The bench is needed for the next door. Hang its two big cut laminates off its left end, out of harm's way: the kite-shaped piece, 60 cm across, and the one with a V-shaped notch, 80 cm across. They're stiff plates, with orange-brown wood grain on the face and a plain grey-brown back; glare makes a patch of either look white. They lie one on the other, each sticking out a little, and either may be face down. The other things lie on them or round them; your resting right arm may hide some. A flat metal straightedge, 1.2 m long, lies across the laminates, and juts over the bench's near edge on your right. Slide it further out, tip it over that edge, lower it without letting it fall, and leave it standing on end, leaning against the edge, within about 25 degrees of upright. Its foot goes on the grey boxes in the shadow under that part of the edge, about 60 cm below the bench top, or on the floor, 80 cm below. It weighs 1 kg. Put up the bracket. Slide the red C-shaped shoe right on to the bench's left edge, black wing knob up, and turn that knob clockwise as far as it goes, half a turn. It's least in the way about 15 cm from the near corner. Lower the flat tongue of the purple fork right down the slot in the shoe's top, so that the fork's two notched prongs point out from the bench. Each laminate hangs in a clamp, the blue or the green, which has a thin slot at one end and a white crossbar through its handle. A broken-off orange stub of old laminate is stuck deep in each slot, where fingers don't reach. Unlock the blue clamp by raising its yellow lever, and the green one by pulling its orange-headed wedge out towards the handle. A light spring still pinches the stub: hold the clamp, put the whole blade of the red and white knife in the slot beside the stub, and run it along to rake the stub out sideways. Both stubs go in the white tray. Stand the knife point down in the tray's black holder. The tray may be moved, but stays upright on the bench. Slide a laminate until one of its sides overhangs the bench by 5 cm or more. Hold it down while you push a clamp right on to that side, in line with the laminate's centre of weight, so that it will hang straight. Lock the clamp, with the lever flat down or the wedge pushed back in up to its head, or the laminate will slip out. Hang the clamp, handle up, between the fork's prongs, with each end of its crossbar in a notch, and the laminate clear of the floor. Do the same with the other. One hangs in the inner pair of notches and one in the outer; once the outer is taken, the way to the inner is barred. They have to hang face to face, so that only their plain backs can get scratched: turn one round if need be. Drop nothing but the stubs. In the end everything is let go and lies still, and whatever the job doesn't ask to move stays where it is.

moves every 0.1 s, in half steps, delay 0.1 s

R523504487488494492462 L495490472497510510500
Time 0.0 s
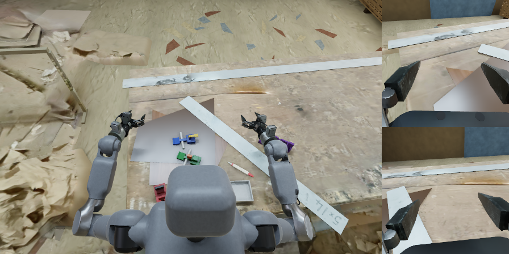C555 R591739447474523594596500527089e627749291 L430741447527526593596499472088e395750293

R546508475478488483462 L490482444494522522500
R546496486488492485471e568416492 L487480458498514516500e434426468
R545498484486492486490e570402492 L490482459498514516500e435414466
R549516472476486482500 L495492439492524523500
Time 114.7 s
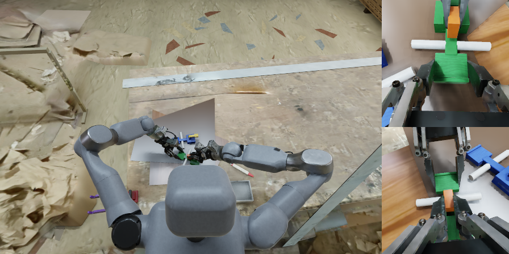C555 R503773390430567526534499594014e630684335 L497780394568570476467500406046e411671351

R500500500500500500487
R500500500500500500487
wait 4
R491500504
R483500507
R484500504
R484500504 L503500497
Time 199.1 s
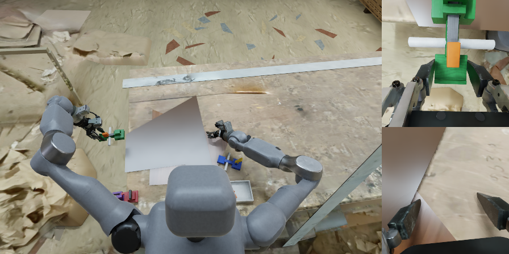C555 R542783446465566567587497549086e630703335 L386752409537593507519500402046e394653326

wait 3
R502500499
R502498499
R493498499
R483498496
R474498495
R473498496
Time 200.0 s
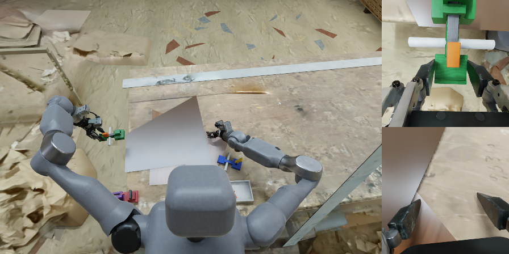C555 R541783446465566567588497548086e629703336 L386752409537593507519500402046e394653326

R474498495
R474498495
R470500495
R465500494
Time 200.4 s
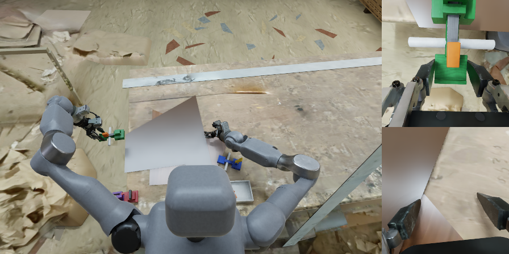C555 R537783446466566567588496548086e627703338 L386752409537593507519500402046e394653326

R465500493
R465500493
R463500493
R463500493e481496518
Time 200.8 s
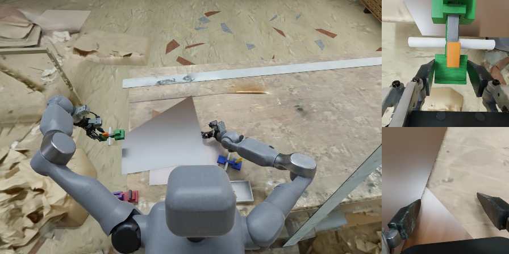C555 R532783445466566567588496548086e625704340 L386752409537593507519500402046e394653326

R467500492
R472498494
R474498495
R476498494
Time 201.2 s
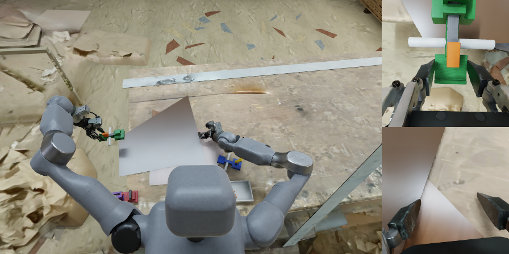C555 R528783445466566567588497548086e623704342 L386752409537593507519500402046e394653326

R476498494
R476498494
R479498496
R485500495
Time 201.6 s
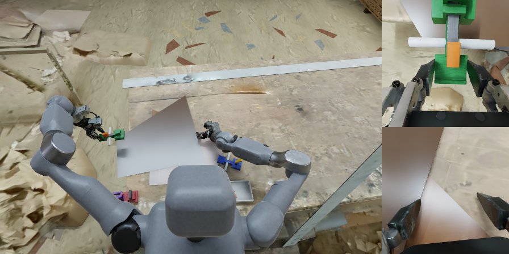C555 R525783444466566567588497548086e621704343 L386752409537593507519500402046e394653326

R490500497
R492500497
R492498497
R492498497
R492498497
R492498497
R493498499
R493500499
R496500500
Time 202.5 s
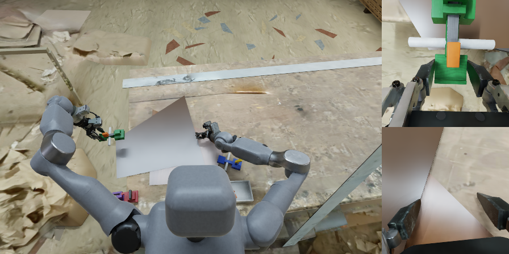C555 R524783444465566567587497549086e621704344 L386752409537593507519500402046e394653326

hold
hold
hold
R481482495500492500500 L508500471500492500490
R463462489498482501500 L514502443499484498490
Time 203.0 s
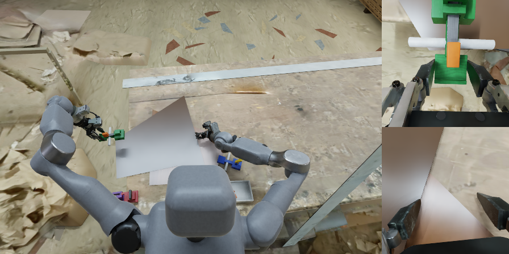C555 R523783443464566566586497550086e620704344 L386752408536593509522501402046e393652324

R443466486500476500500 L516502453499490496490
R435480489503478501500 L512504480
R431496484498476501500 L504500499
R440500485498478501500
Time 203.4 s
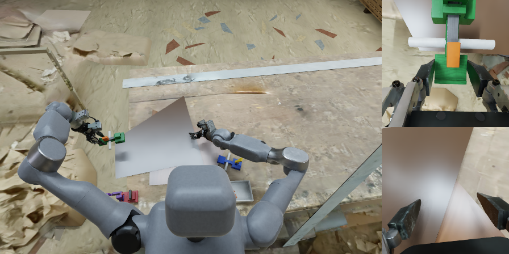C555 R509779439452566557576500565086e618702347 L387752402537592510526500403046e391648318

R453496495500482500500
R461500494500486500500
R469500497502488499500
R480500497502492499500e485482512 Le509492505
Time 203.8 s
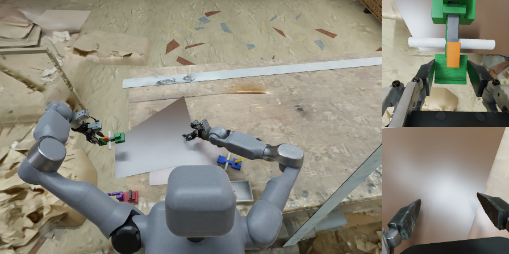C555 R499778437445566551568500573086e614701350 L387752402537592510526500403046e392648318

R492508501e489484511 Le509492507
R499514503
R501518502
R501516502
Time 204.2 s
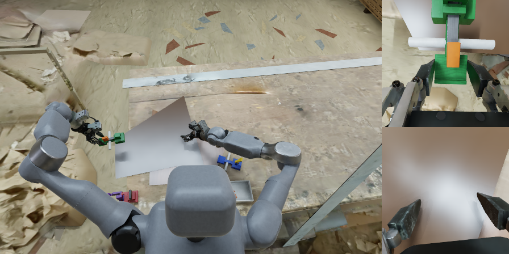C555 R498780437444566550567500574086e612700351 L387752402537592510526500403046e393647318

R503518503
R503518503
R505516502
R503508501
